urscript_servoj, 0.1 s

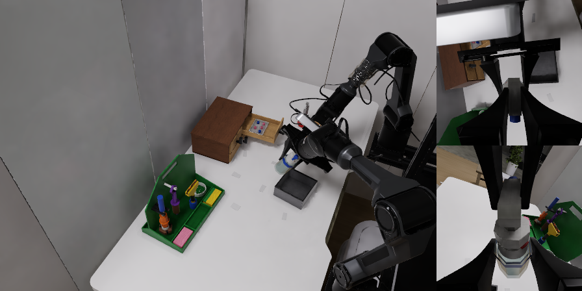R joints 37 104 -40 -49 -50 -5, 259 50 185, 25 93 -27, 89 -12 43, 40. L joints -41 75 -55 -15 40 76, 229 56 247, 31 -50 -81, -87 21 -46, 14. Camera 95 842 1046, 32 -63 -71, -89 -45 0
servoj([0.6435, 1.8117, -0.7054, -0.8502, -0.8796, -0.0848]) # right
rq_move(153) # right
servoj([-0.7233, 1.3153, -0.9610, -0.2548, 0.7057, 1.3335]) # left
rq_move(220) # left

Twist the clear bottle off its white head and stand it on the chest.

servoj([0.6714, 1.8158, -0.6579, -0.7080, -0.9243, -0.1585]) # right
rq_move(180) # right
servoj([-0.7804, 1.2623, -0.8685, -0.1481, 0.5505, 1.0275]) # left
rq_move(255) # left
